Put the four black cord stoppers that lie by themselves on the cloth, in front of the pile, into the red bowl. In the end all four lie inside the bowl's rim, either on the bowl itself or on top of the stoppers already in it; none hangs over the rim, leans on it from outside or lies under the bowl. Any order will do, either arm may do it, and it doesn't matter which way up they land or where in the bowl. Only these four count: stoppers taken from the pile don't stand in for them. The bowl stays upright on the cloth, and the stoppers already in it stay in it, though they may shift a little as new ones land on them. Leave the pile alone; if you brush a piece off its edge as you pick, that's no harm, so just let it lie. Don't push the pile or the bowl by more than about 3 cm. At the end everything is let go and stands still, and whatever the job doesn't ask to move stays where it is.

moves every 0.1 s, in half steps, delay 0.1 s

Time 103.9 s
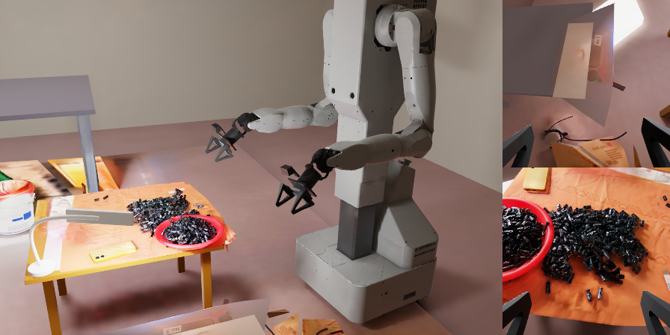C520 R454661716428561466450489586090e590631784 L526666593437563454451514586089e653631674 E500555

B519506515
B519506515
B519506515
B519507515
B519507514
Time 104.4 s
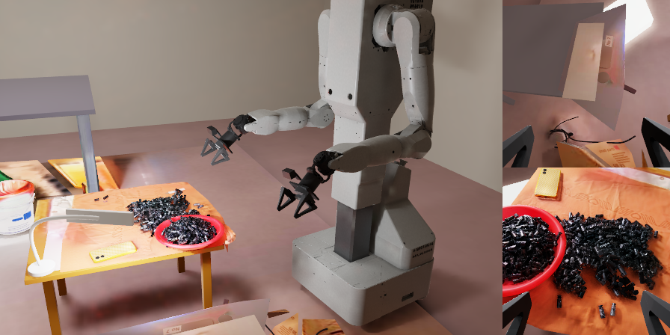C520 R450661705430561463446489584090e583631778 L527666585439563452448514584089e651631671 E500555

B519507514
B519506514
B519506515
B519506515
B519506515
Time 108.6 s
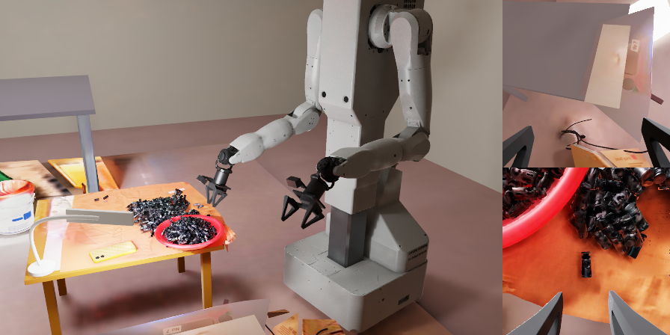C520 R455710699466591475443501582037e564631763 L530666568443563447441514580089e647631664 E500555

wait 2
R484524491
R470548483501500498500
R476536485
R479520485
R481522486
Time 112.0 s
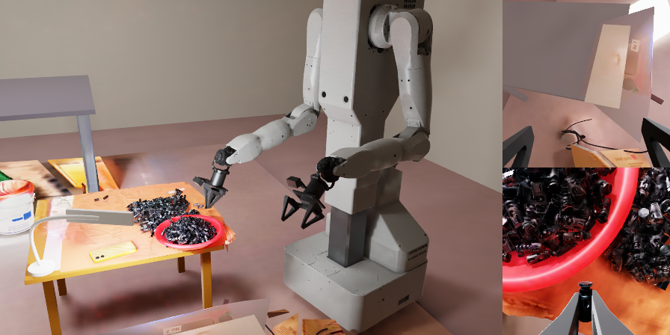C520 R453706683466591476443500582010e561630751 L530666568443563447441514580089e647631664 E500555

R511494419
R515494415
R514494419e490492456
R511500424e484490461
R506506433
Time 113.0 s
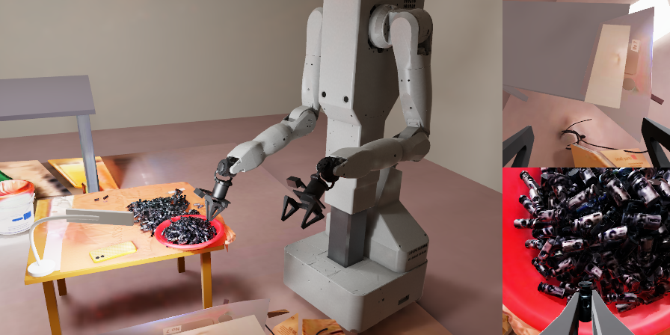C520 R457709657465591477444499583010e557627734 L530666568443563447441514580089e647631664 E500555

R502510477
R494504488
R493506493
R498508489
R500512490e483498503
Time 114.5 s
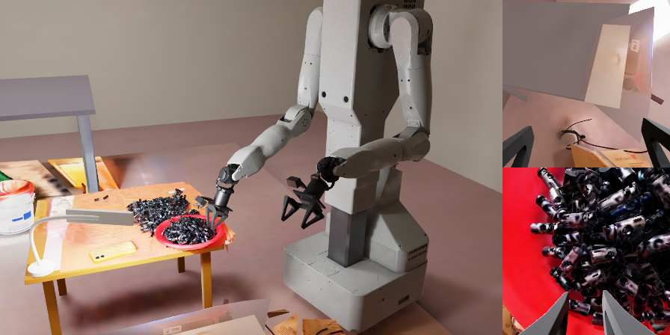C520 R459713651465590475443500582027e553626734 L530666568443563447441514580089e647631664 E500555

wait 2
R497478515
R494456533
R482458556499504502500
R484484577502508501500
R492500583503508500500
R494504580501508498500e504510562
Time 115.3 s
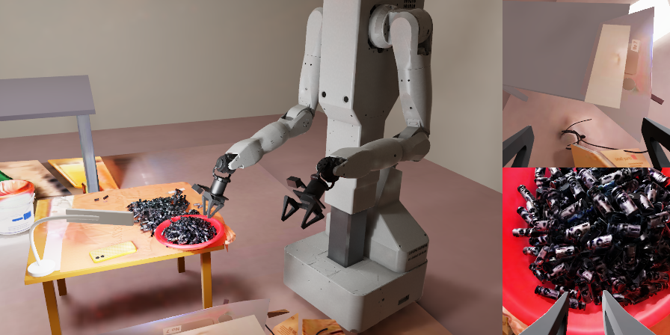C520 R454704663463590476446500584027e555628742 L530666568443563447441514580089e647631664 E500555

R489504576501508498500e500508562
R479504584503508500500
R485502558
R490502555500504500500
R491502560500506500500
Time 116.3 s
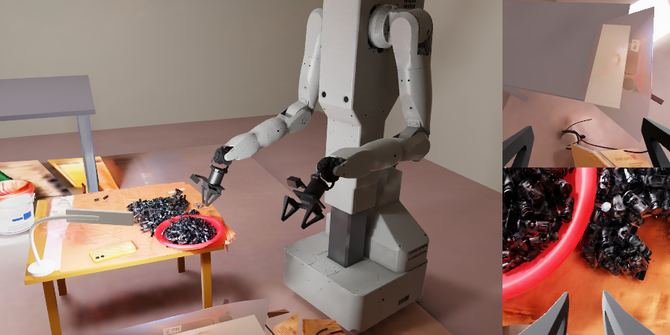C520 R449705693463591481455501590027e556629763 L530666568443563447441514580089e647631664 E500555

R486500554
R493504554500504500500
R494504560500506500500e496494549
R490504575500508500500e495492558
R487504562503506500500
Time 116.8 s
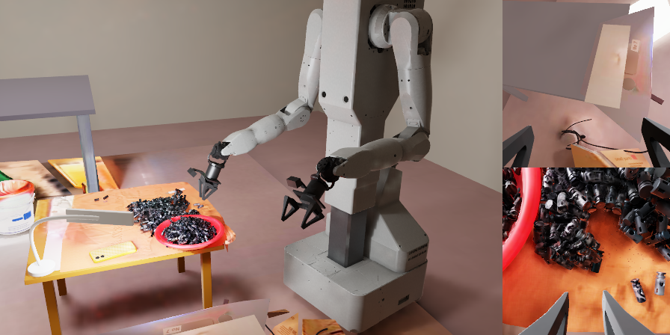C520 R446705707462591482460502592027e555629772 L530666568443563447441514580089e647631664 E500555

R483502564503506502500
R487504562500506500500
R489504563500506500500e490488547
R496518554501506498500e488488543
R492522551
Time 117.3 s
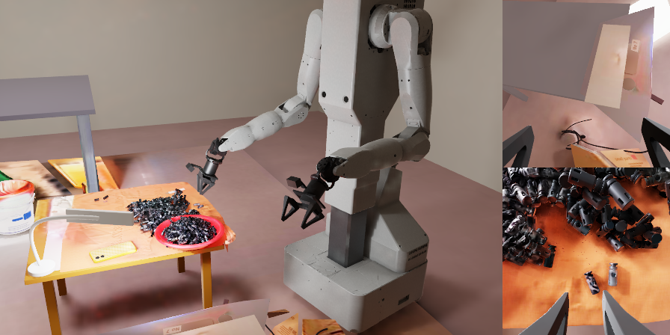C520 R442706721461590484465502594027e554627780 L530666568443563447441514580089e647631664 E500555

R491522540503504500500
R496518526
R498512513
R498512503e485492514
R497514498e481492513
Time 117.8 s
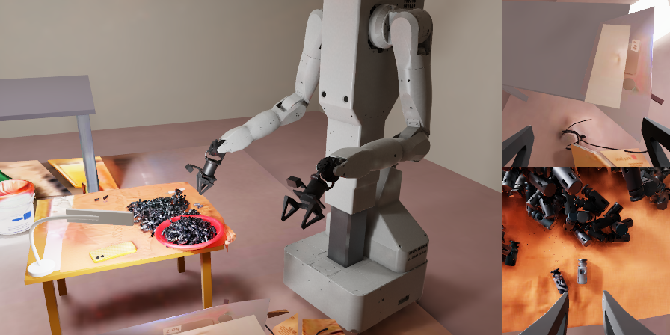C520 R440709727460591486468500595027e551625784 L530666568443563447441514580089e647631664 E500555

R495516504
R483508507
R484510501
R491512496
R497508498e488496506
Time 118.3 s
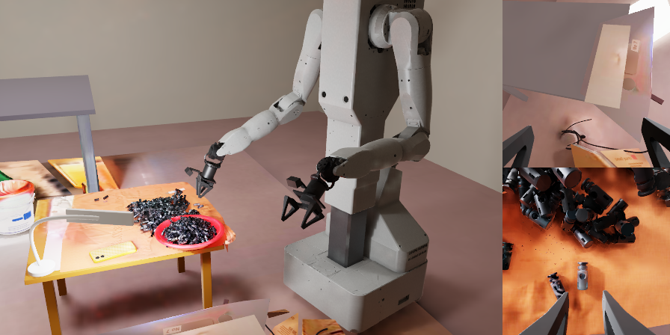C520 R438713728460591487468499595027e548624785 L530666568443563447441514580089e647631664 E500555

R502504497e493496510
hold
R496498505
R498498503
hold
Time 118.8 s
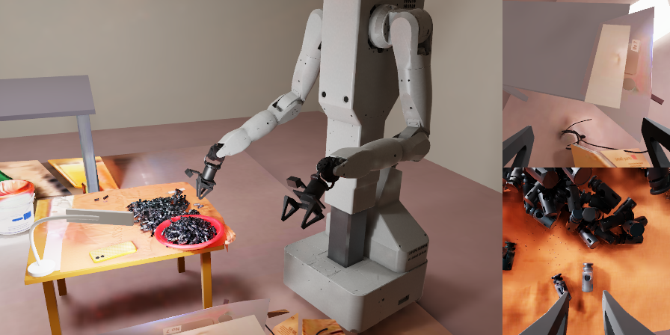C520 R439713726461591486467500594027e546624785 L530666568443563447441514580089e647631664 E500555

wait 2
R492518501500502500500
R484536501
R482538497
R485530489
R487518491
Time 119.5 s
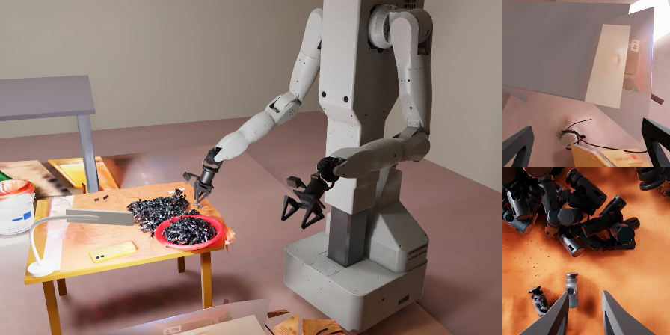C520 R435720729460591488469499595027e543624783 L530666568443563447441514580089e647631664 E500555

R491512491
R500508493498500499479
R506508495498500499479
R508506496498500499490
R507506497498500499506e498498506
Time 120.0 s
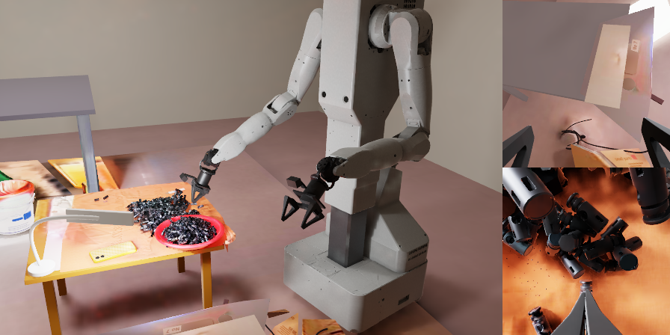C520 R432720727458590487469499595001e541623780 L530666568443563447441514580089e647631664 E500555

R507506497500500497505
R508506499501498498505
R503504502501500498505
R503504502
R509484504
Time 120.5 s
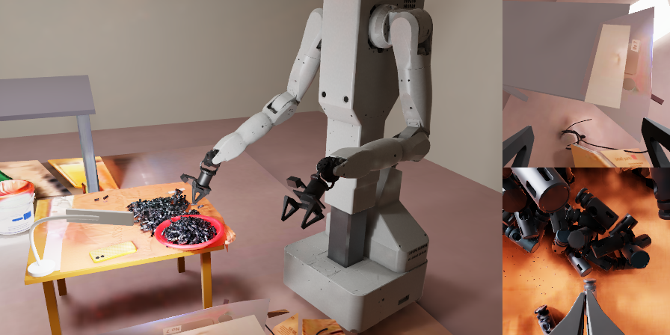C520 R433720726459590486468500595002e542623782 L530666568443563447441514580089e647631664 E500555

R514466508
R518434496
R508406489
R496428485
R493468485e497494515
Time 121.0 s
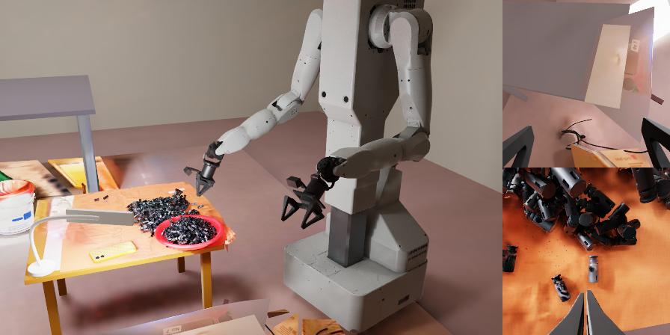C520 R437707726461591487468500595002e546624786 L530666568443563447441514580089e647631664 E500555

R498496496e493494510
hold
R496498502
R493494500
R496496499
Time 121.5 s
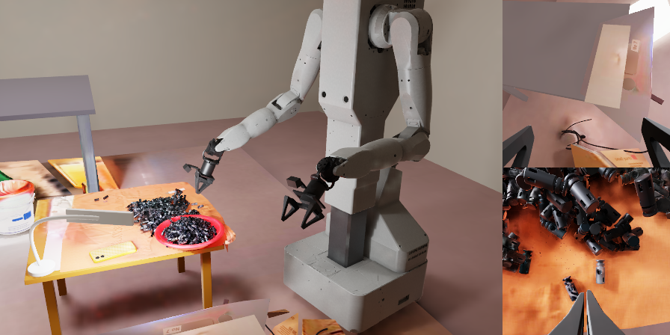C520 R438707724461591486468501595002e546623787 L530666568443563447441514580089e647631664 E500555

hold
hold
hold
hold
R502508511499502502530
R502516521499504502530
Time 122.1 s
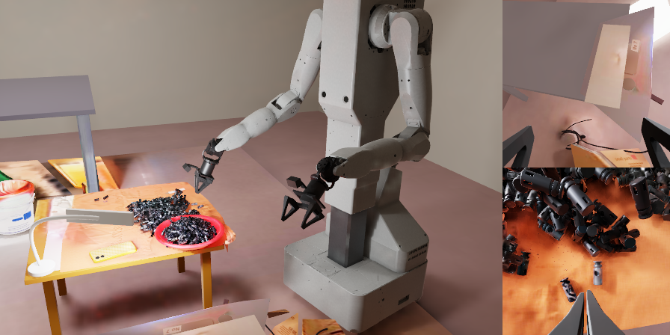C520 R437707725459590486469501595014e546623788 L530666568443563447441514580089e647631664 E500555

R507520525500504500518
R508518523
R503516510e488492513
R496514499e479490509
R492514501
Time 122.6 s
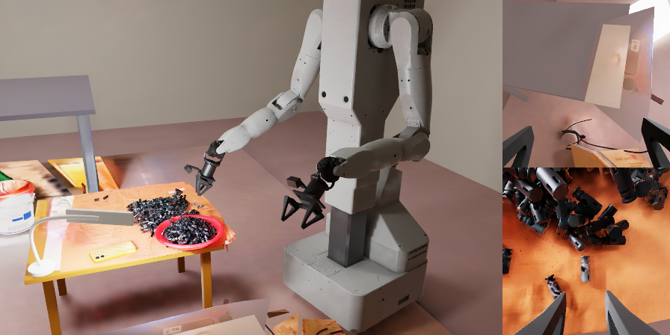C520 R439712728460591487470501595032e546622789 L530666568443563447441514580089e647631664 E500555

R486508499
R488510496
R494512495
R499508494
R500502493e492496501
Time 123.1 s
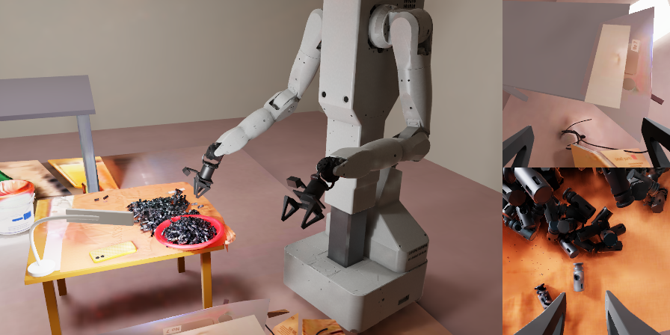C520 R435713730459590488471499596032e543621789 L530666568443563447441514580089e647631664 E500555

R501500496
hold
hold
hold
hold
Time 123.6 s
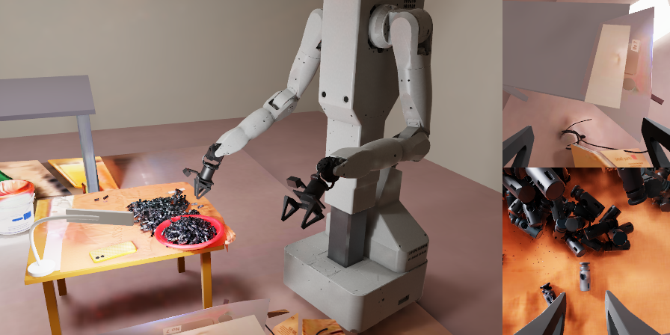C520 R436714728459590487471500596032e541621789 L530666568443563447441514580089e647631664 E500555

R492518497
R482534497500502497500
R479536495
R481526489
R491518486
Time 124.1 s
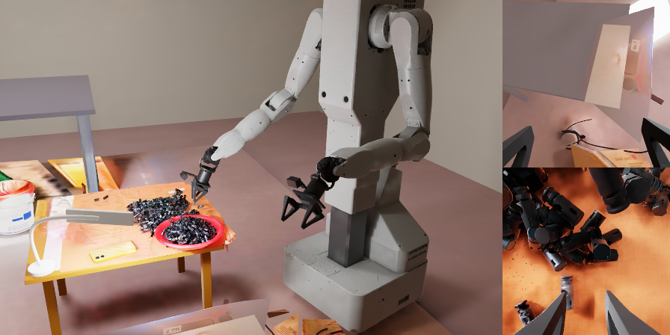C520 R431719731459591489472499596032e538621785 L530666568443563447441514580089e647631664 E500555

R498516486
R500508493500500500475
R502504497500500500475
R504502495500500500486
R502502497
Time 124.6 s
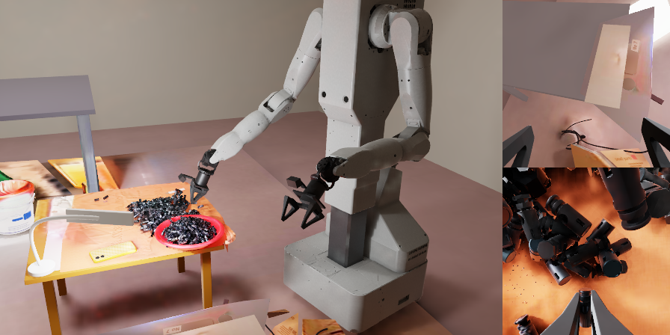C520 R431721729459591489472500596009e537621783 L530666568443563447441514580089e647631664 E500555

R504502495
R504502495
R510484497
R514464501
R516430495
R515412493
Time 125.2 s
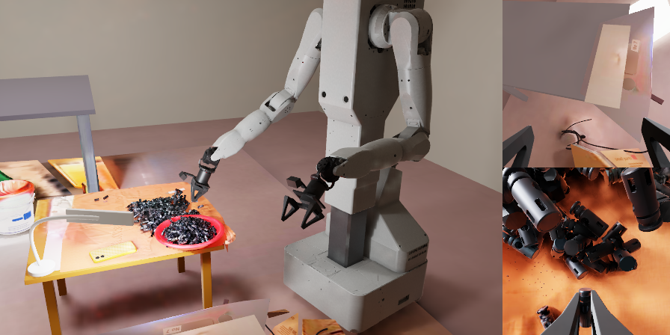C520 R434714726460591488472501596009e538621785 L530666568443563447441514580089e647631664 E500555

R504438495e507492535
R500476500e495492521
R497498508
R495498506
R498500503
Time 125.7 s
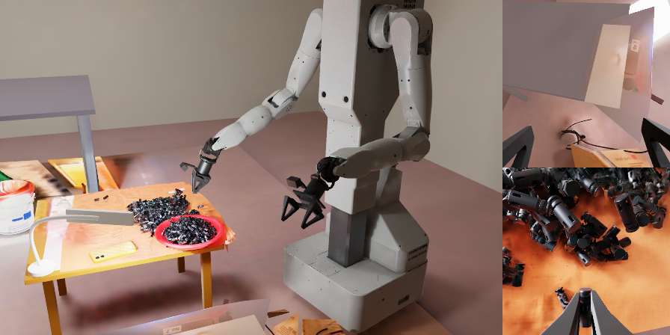C520 R434706726460591487471501596009e541621790 L530666568443563447441514580089e647631664 E500555

hold
R518498478
R537498455
R540498452
R550504438497496498500e515508489
R548502441e513508489
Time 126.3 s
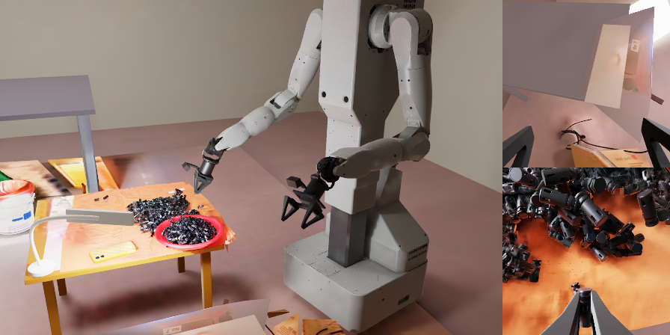C520 R440706718459591488472500596009e543622788 L530666568443563447441514580089e647631664 E500555

R545498438
R523492458
R526496447
R527498438
R530496425499498502500e499508467
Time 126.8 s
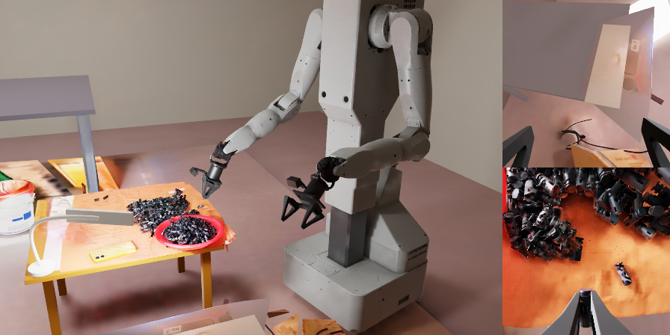C520 R448706708460591489472499596009e546624783 L530666568443563447441514580089e647631664 E500555

R527496436e495504479
R513494441
R499492443
R505494425
R507494436
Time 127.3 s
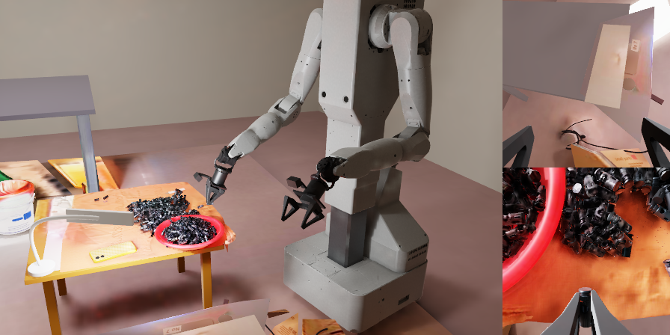C520 R452706693459591489471499596009e546626774 L530666568443563447441514580089e647631664 E500555

R510496431497496500500
R505498432
R505500425
R498496444
R499492433
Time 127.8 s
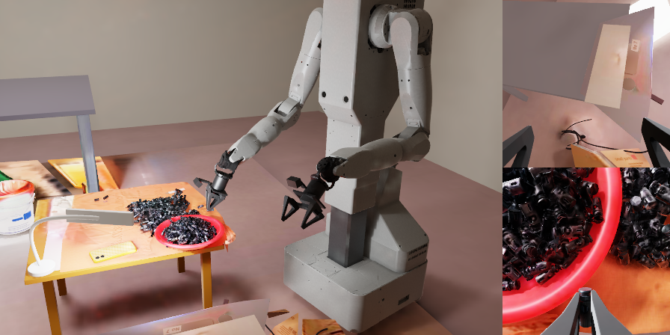C520 R454706677460591487469500595009e545627762 L530666568443563447441514580089e647631664 E500555

R502496430
R504500424
R504494436498498499500
R505498435
R502506440
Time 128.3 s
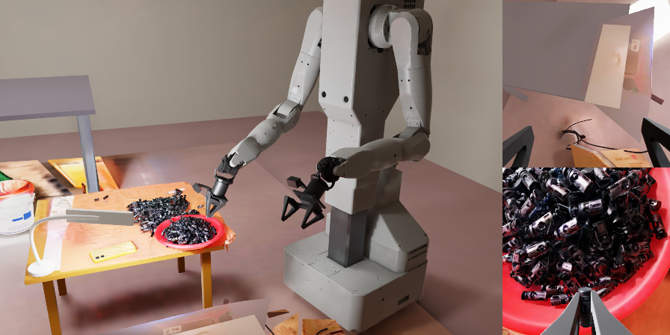C520 R456705660460591486469502595009e543626749 L530666568443563447441514580089e647631664 E500555

R501512444
R498502462
R500506466
R501512471
R503520475
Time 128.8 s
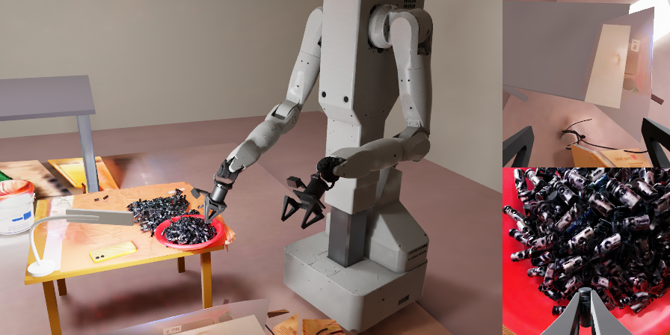C520 R455708653460591487470500595009e541624740 L530666568443563447441514580089e647631664 E500555

R503512475500498500500
R501508478
R497506483
R498508486
R501510486
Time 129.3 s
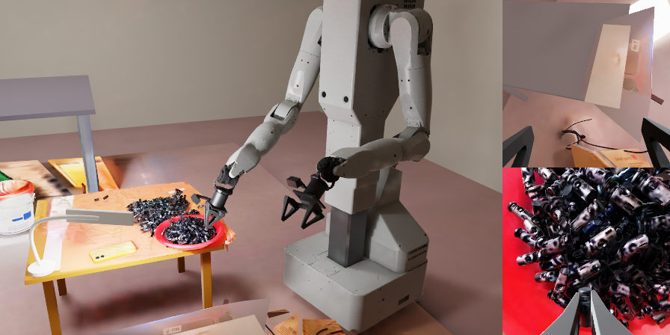C520 R455712650460591488469499595009e540622735 L530666568443563447441514580089e647631664 E500555

R503510485e506498477
R502506487e507498483
R505502489498498499520
R502500494498498499520
R501500498500500500515
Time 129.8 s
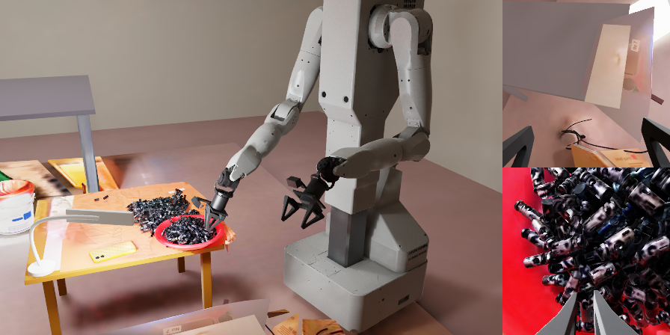C520 R456713647460591487468500595026e541622732 L530666568443563447441514580089e647631664 E500555

hold
hold
hold
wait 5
R495476516
R494454533
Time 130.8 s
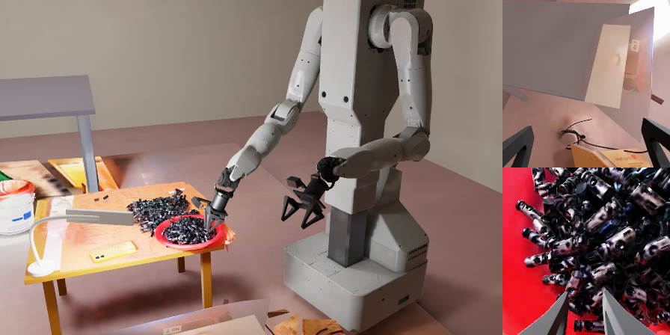C520 R456711647460591486468500595028e541622735 L530666568443563447441514580089e647631664 E500555

R491458553499494502500
R486486584502490501500
R487504599503488500500
R488506595503490500500
R488502585500490500500
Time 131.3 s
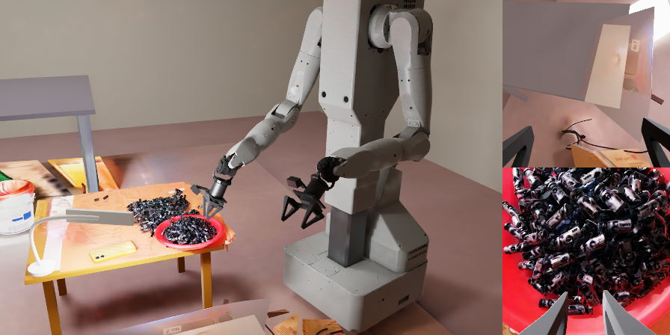C520 R453705662460590483461500592028e541625751 L530666568443563447441514580089e647631664 E500555

R487502582500488500500
R492502559500492500500
R487502565502492501500
R491502567502490501500
R490500575502488501500e472480583
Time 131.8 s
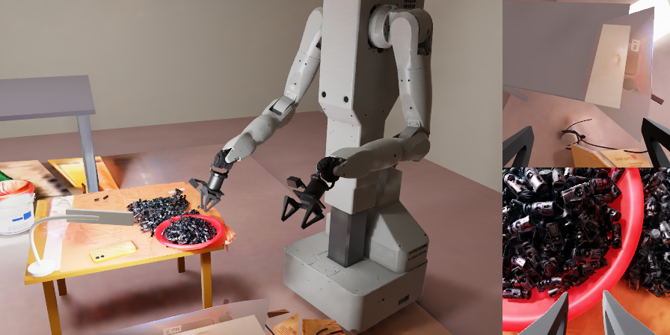C520 R450704676462590478453501589028e538624768 L530666568443563447441514580089e647631664 E500555

R493508564503492500500e473480567
R484504573503492500506
R478496575502492501506
R485498578500490500500
R489500559502492501500
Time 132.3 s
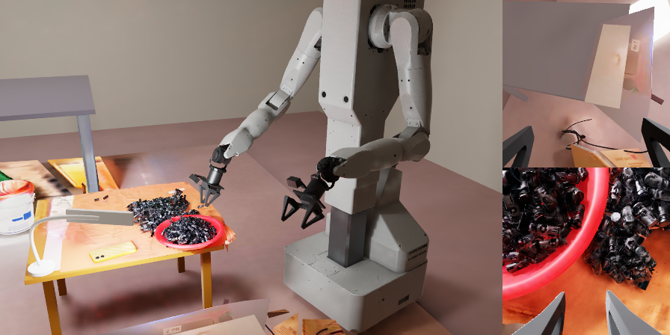C520 R448704691465590475446502584033e533619783 L530666568443563447441514580089e647631664 E500555

R491504567503492502500e475470561
R491502570502490501500e473464567
R491500577500488500500
R481498568502494501500
R481502570503492502500
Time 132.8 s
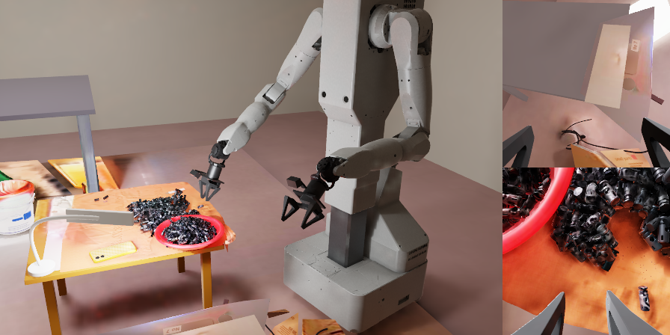C520 R446705708466590474440500580033e529613797 L530666568443563447441514580089e647631664 E500555

R489504566502490501500
R493504567500490500500
R499508549503494500500
R494514543504494501500
R497520532500494500500e487484515
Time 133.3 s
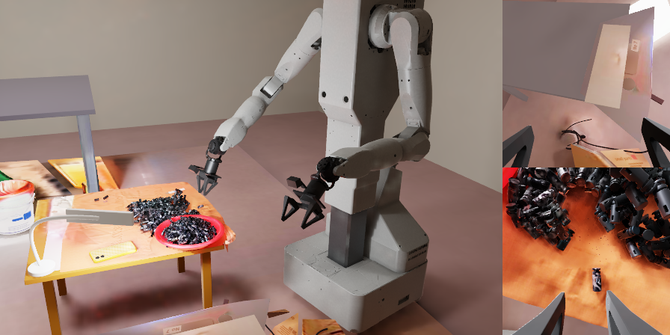C520 R443706721467590473435499576033e527607806 L530666568443563447441514580089e647631664 E500555

R498520526498494499500
R494516528
R490508520
R489506509
R492510497
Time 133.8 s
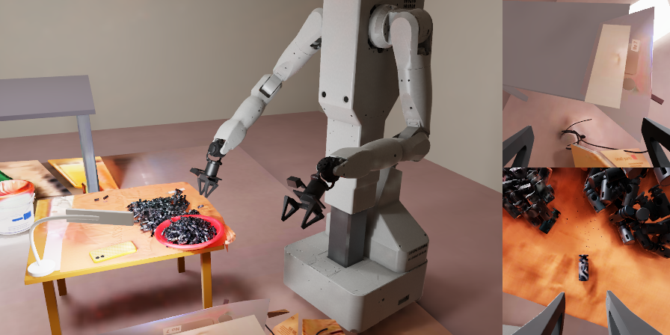C520 R444711725469591472433500574033e525605807 L530666568443563447441514580089e647631664 E500555

R493512493
R495512494
R502516487
R500514490
R499508494
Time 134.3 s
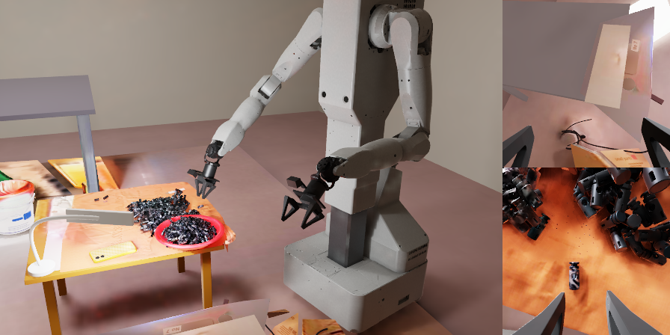C520 R441713724468591472433500574033e524606805 L530666568443563447441514580089e647631664 E500555

R499502494
hold
hold
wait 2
R507518487500496500508
R510534475500496500508
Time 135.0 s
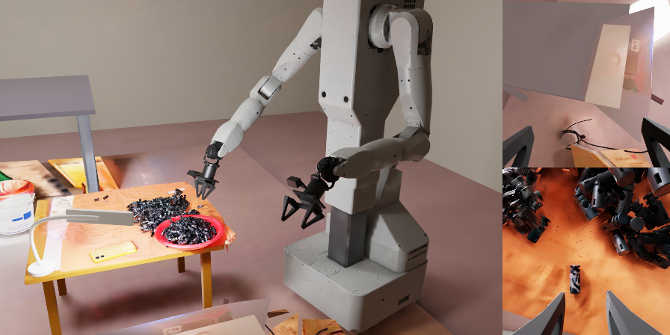C520 R441714724468590472432499573036e524607802 L530666568443563447441514580089e647631664 E500555

R506538475500498500505
R499530474
R492518487
R489510495
R495504496500500500466
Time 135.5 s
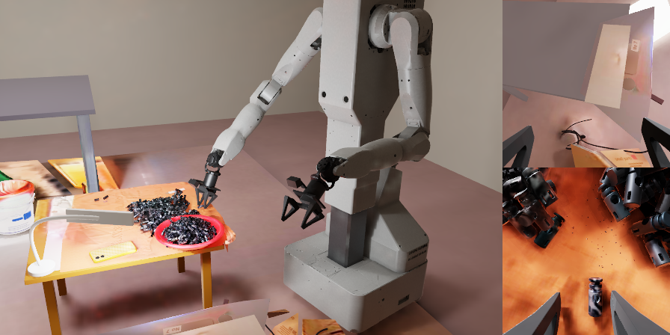C520 R443722718469590471431500573041e524610796 L530666568443563447441514580089e647631664 E500555

R494500501500502500466
R499500502500500500479
hold
R498500503
hold
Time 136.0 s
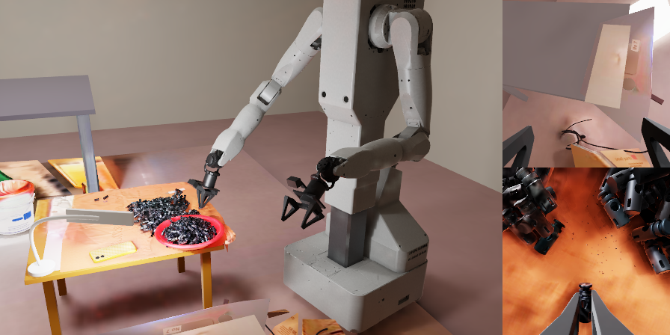C520 R442722718469590471431500573010e524610797 L530666568443563447441514580089e647631664 E500555

R504482508
R511464513
R510430503
R507410500
R502434497
R501474498
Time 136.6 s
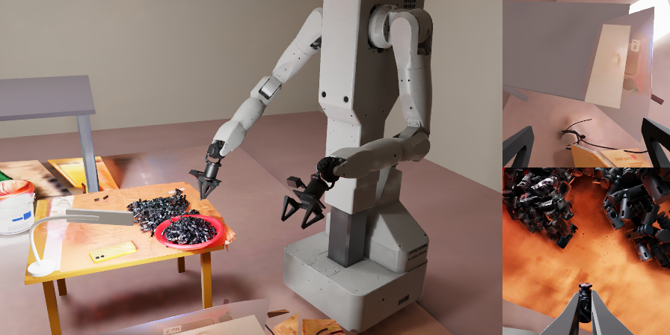C520 R444706717469590470431501572010e525607804 L530666568443563447441514580089e647631664 E500555

R500502507
R503504502
R504504501
hold
hold
